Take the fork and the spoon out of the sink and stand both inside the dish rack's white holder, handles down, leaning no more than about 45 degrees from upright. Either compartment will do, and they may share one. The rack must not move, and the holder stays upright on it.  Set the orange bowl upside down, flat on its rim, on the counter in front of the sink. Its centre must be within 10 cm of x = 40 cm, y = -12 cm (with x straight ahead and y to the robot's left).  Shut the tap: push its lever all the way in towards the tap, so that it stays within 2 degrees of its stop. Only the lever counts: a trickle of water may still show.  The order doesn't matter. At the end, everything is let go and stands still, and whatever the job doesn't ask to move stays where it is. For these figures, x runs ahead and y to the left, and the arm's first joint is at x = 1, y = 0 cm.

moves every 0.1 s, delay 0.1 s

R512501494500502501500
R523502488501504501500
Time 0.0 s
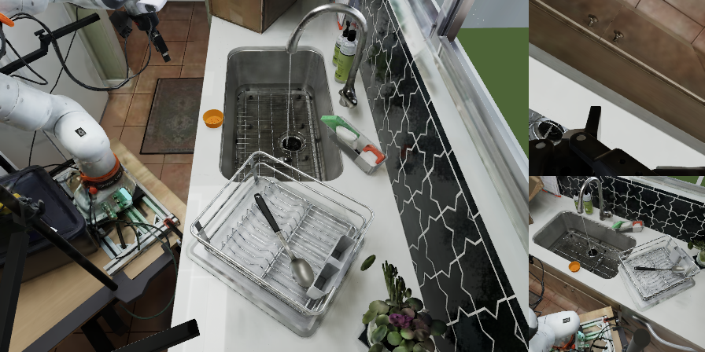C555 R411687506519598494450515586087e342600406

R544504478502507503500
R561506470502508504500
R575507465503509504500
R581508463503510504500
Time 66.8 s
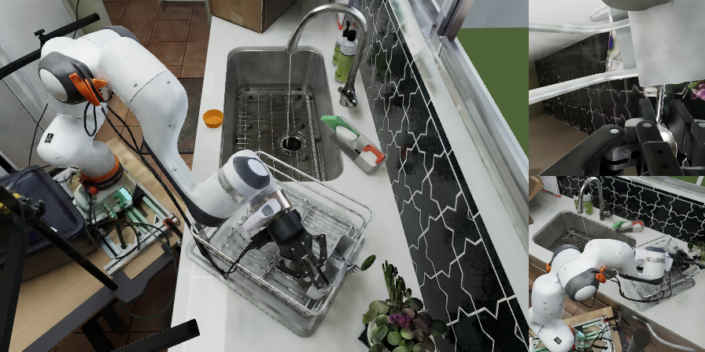C555 R532684305553523419584482550028e410612400

R498501501500500500511
R498501501
R498501501
R498501501
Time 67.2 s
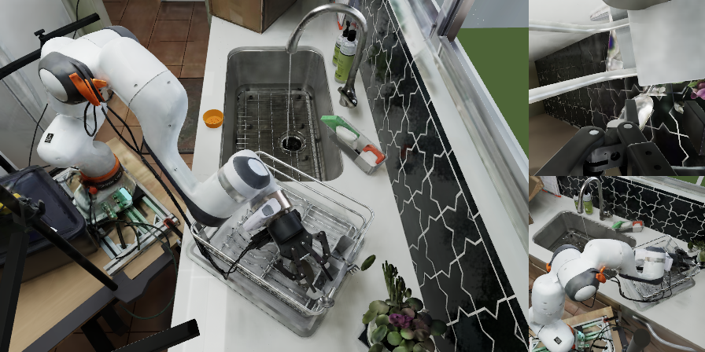C555 R532684305553523419584482550040e410612400

R498501501
R498501501
R498501501
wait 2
R499498501
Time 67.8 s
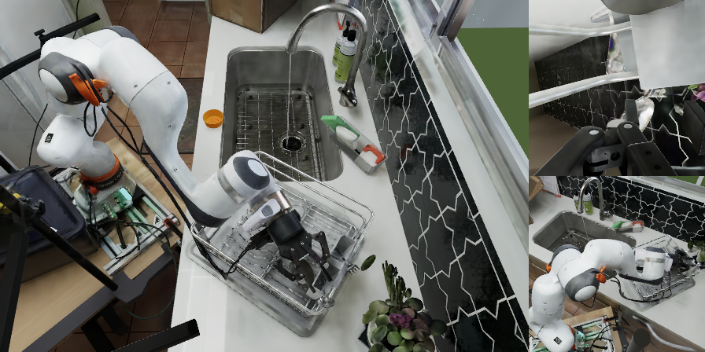C555 R532684305554523419584482550040e409612400

R499498501
R499498501
R499498500
R499498500
R499498500
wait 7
R495492509
R489483518
R483472532499500502500
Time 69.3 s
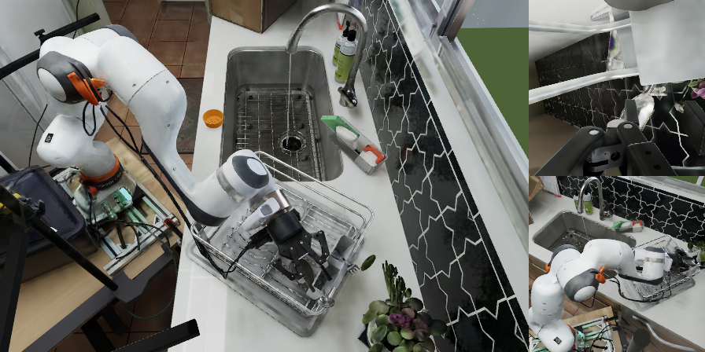C555 R531683306554523419584481550040e407610401

R478463542499500505500
R476456554497498515500
R479467543497498515500
R479466546496496521500
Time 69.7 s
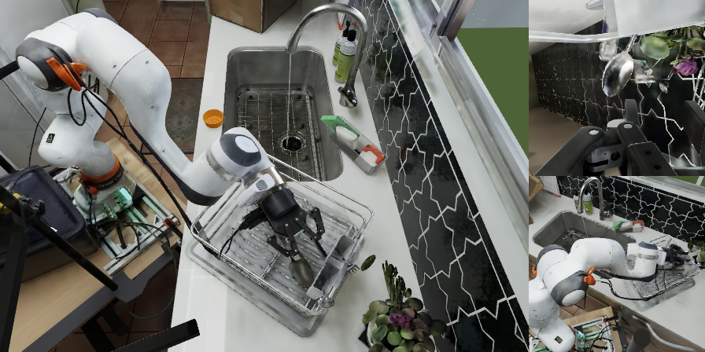C555 R527671319554525420584489553040e398605405

R483479532497498518500
R485476537496497523508
R489481532497497521508
R489474541496495526506
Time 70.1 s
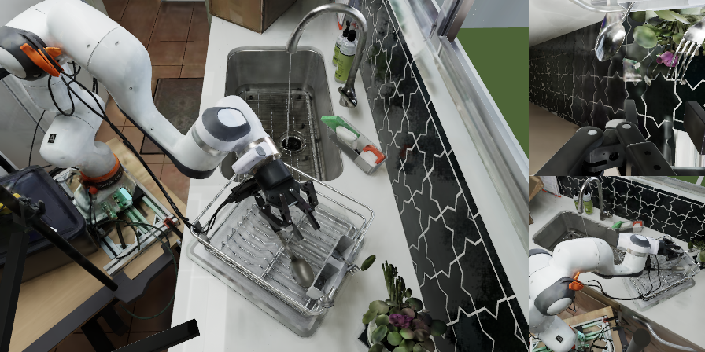C555 R523662331551533420582510556048e386600409

R490479534496495522500
R486477546494492527505
R481476556492489533505
R474482568489484538509
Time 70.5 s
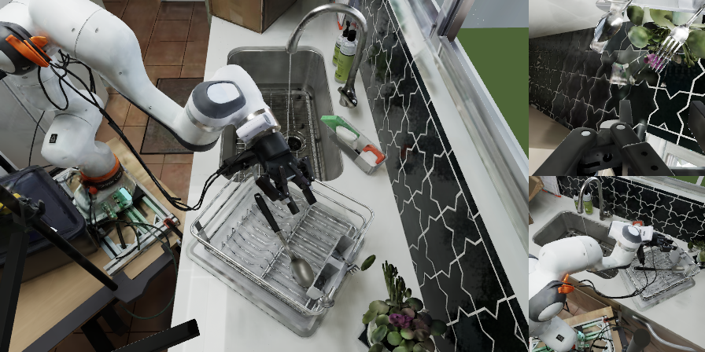C555 R521655342548539421573532560052e378598411

R468487576488479539505
R461500578486475539509
R455511578486472538505
R452518578485470538508
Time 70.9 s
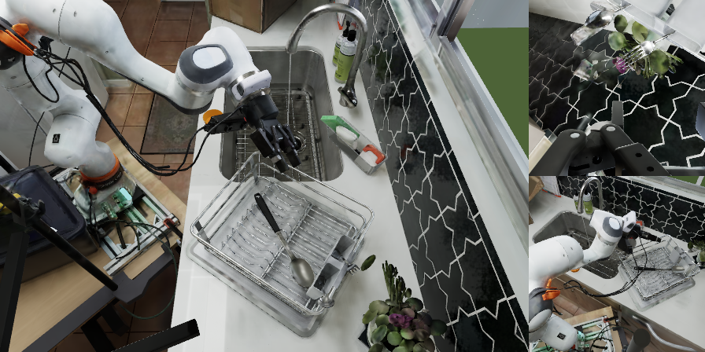C555 R511653369550546426533568565063e363597413

R451522578485469537505
R450522579485469537509
R450521579485468537505
R452520579486468537508
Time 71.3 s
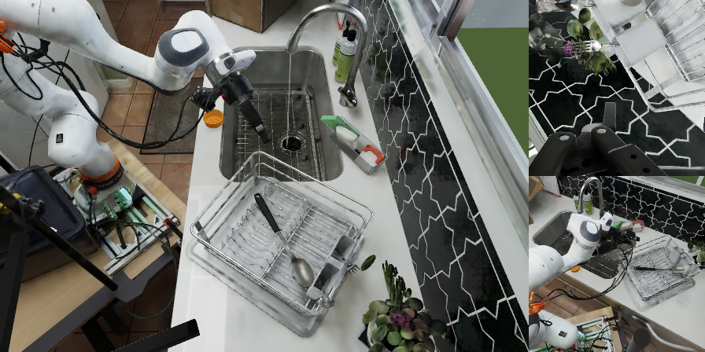C555 R499659390553552433491582556072e351597412

R453519579486468537505
R455519579486468537509
R456519580486468536505
R457522577483467534509
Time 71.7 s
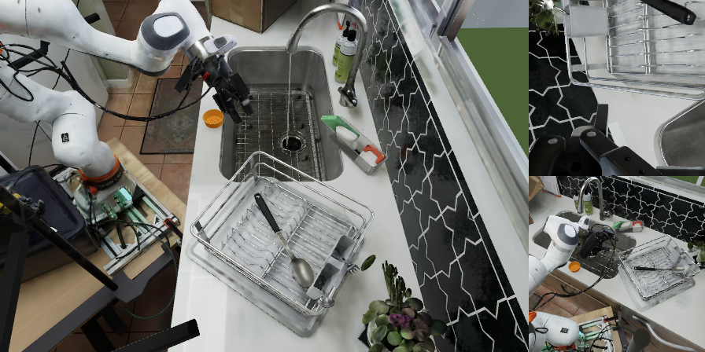C555 R484665414552560440446578531082e342599408

R458525575481467532505
R460530568478468526505
R461533562477469522500e501500499
R462537555474469517500e499500501
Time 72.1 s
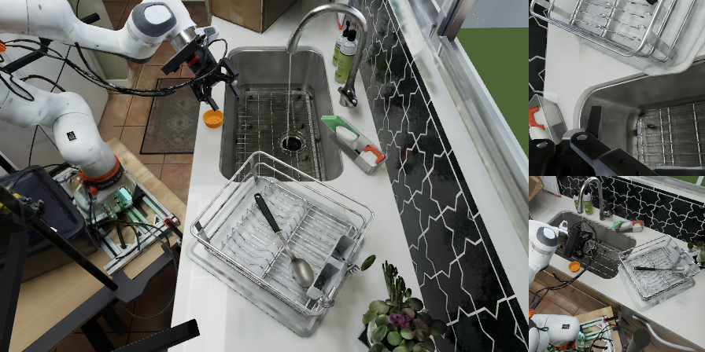C555 R471673434555560442422562491088e341600406

R462539550472468513500
R463542547469467508500
R464544545467465505500
R464546545467465503500
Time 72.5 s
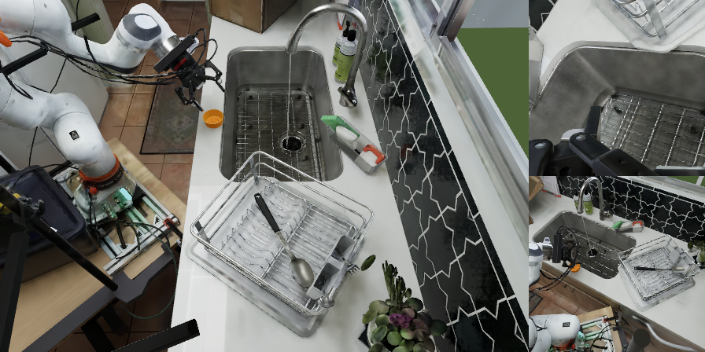C555 R457688448572544446430542442088e340600407

R463548546466465503500
R464548546467466503500
R465548548467466503500
R471542543473472503500
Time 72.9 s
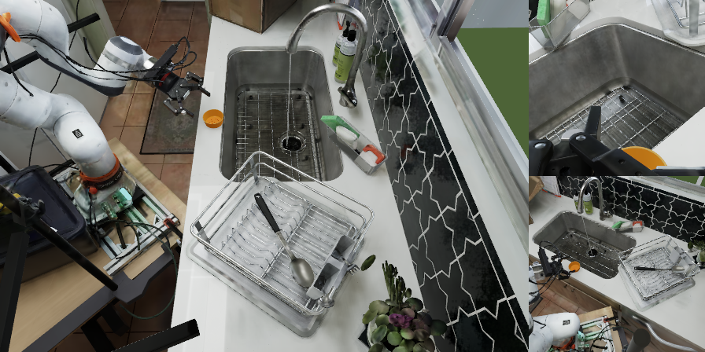C555 R447699457587528459453519414088e342599410

R475536538478478503500
R485525529487487504500
R492516522493493504500
R496510517497497504500
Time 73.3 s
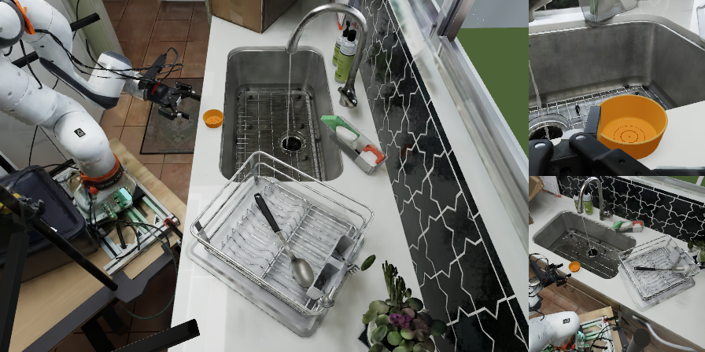C555 R442707463593522471470501405088e346598416

R498506515499499503500
R498505515500499503500
R498505515501499503500
R497505515501499503500
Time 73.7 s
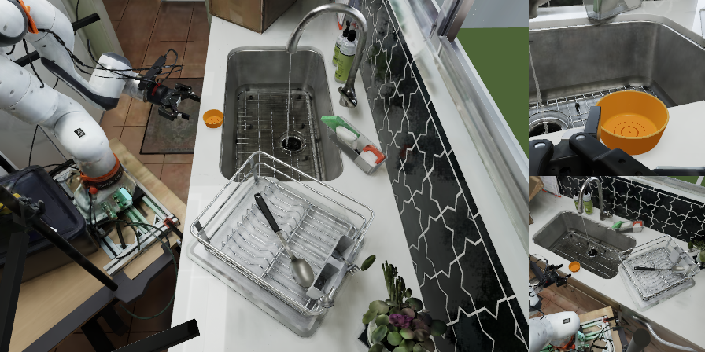C555 R442707463593521471471500404088e348598418

R497506515501500503500
R497506514501500503500
R497506514501500503500
R497506515501500504500
R497506515501500504500
R497506515501500504500
R504513514500500500500
R510521512499500496500
R517527509499500493500
R521535506499501494500
R522534506500502497500
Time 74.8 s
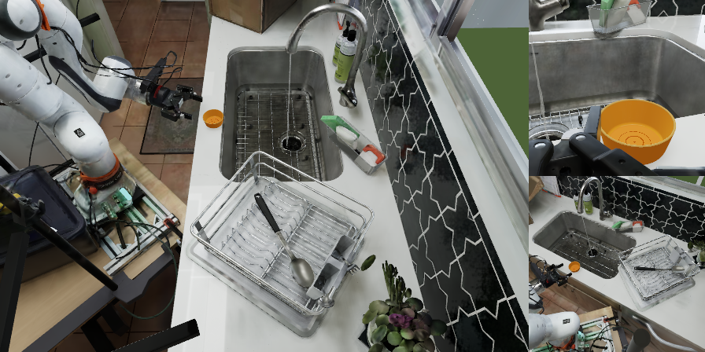C555 R446709463596511473473499404088e358598426

R522531505501503499500
R521524505502503500500
R520518503503503501500
R518514501503503502500
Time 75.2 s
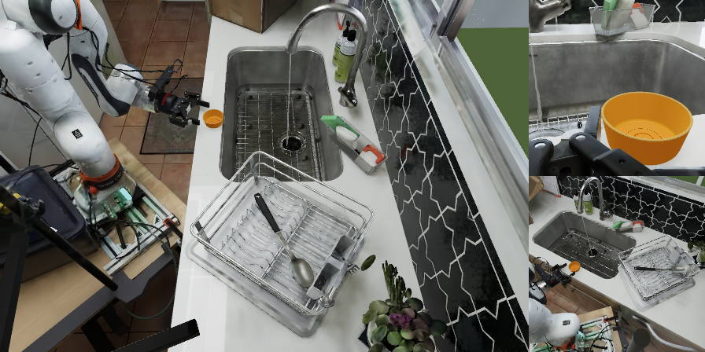C555 R450714463596508473473498404088e368599434

R515511501503502502500
R513509501503502501500
R513510501503502501500
R513510500503502502500
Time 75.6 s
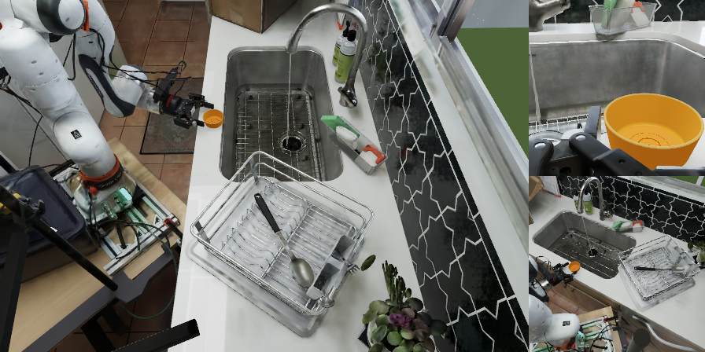C555 R453715463596508473473498404088e371599436

R514510499503502502500
R512510500503503502500
R509510501503503502500
R507510502503502502500
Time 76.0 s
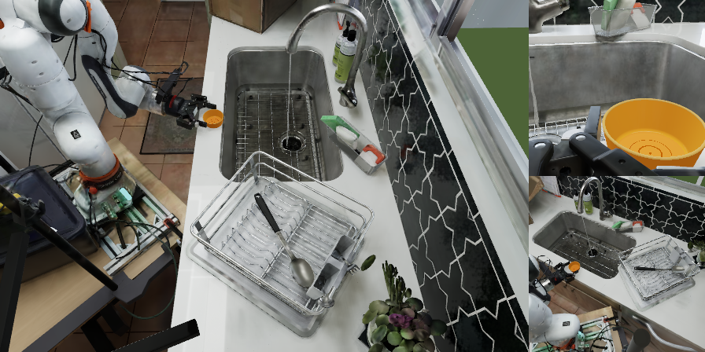C555 R456715462596508473473498404088e373599436

R506510503503502502500
R506509502503502502500
R506509502503502502500
R506509502503502502500
R506509502503502502500
R506509501503502502500
R506509501503502502500
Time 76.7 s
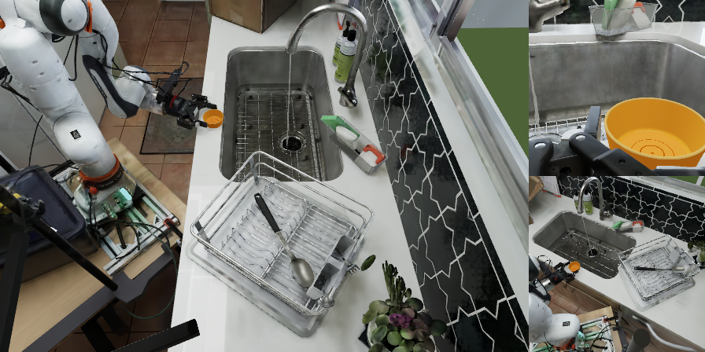C555 R456715462596508473473499404088e373600436

R505509501503502502500
R504508502502502502500
R503507502502502502500
R503507502502502502500
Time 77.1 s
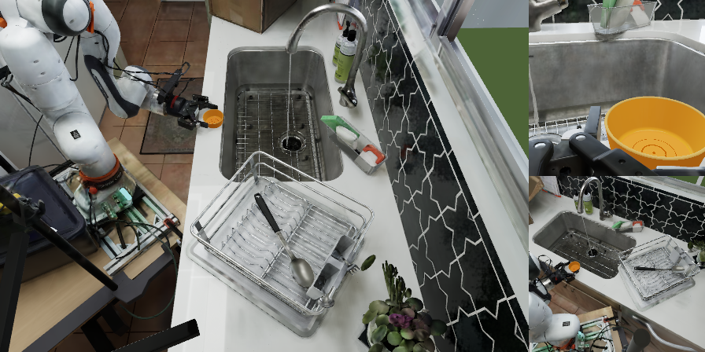C555 R456716463596509472472499404088e374600437

R503506501
R503506501
R503506500
R503506500
R502506500
R502506501
R502506501
R502506501
R502506501
R502508501
R502510501
R501510500
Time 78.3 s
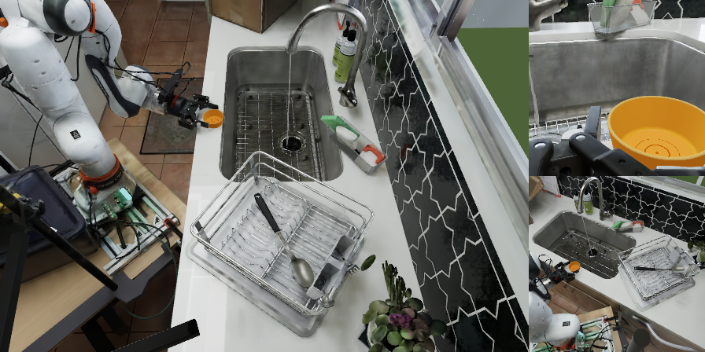C555 R457716463595509472472500404088e375600437

R501508500
R501505500
R501503500
hold
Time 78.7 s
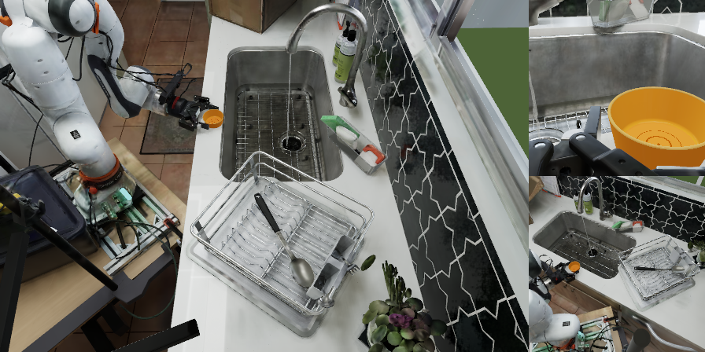C555 R457718463595510471471500404088e376600438

hold
hold
R501501500500500500460
R501501500500500500460
R501500500500500500460
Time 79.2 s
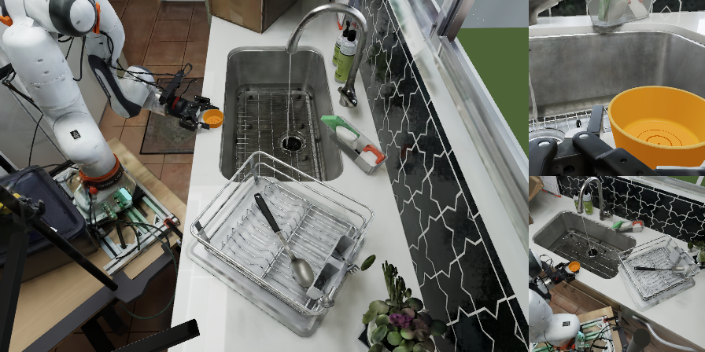C555 R457718463595511471471500404074e377601438

R500500500500500500460
R500500501500500500460
R500500501500500500460
hold
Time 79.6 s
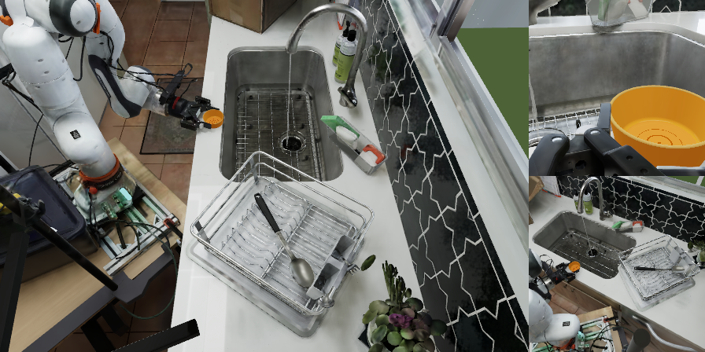C555 R457718463595511471471500404074e376600437

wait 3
R500488500
R500476500
R499468502511500496490
R497464503520501493490
R495468502533502489490
R492474502541502486490
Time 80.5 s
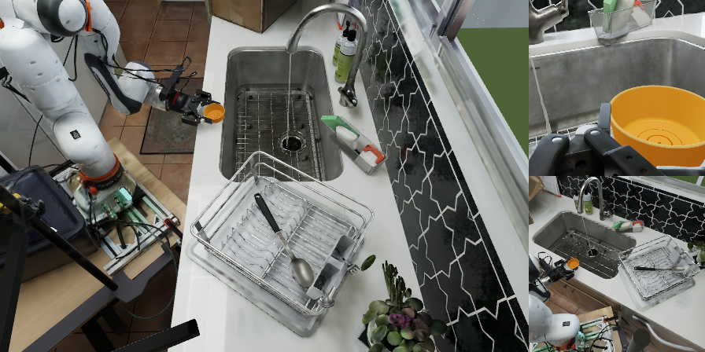C555 R459711465595509471470518406074e372599435

R489480503546502484490
R487484504548502483490
R487485505548502483490
R487484505548502482490
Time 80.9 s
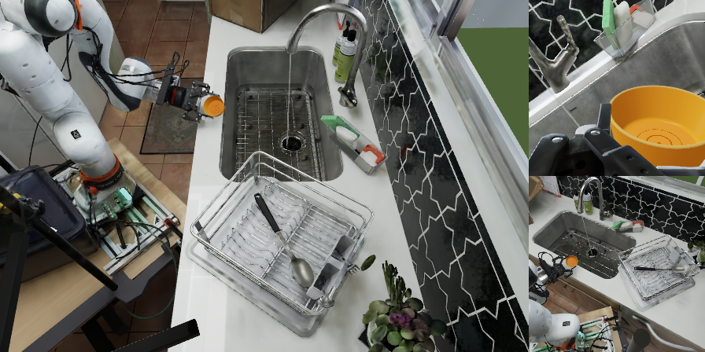C555 R458707467596507473475564427074e368598433

R488482506548503481490
R489481507548503481490
R490482508548503481490
R490485508548503482490
